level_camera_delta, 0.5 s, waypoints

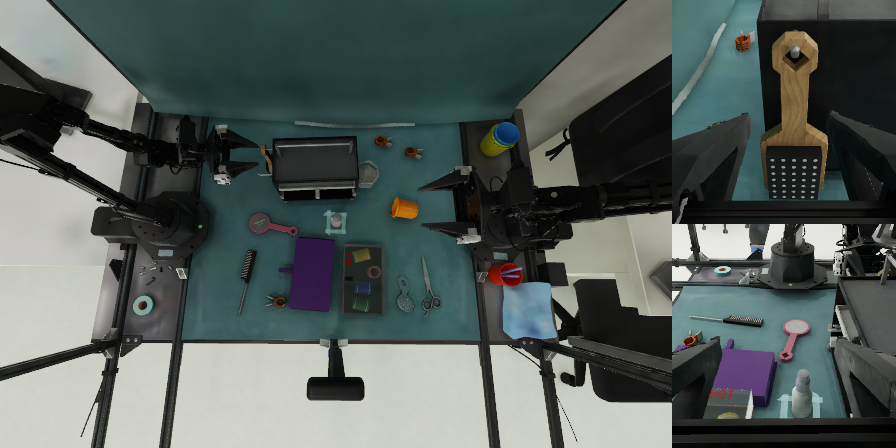R 188 512 145, -99 11 -2, -2 -2 100, 67. L -216 658 331, 99 12 7, 7 0 -100, 46. Camera 783, 1 98 21, 100 -1 0

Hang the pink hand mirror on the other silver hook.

R500500500 L487455481500502515501
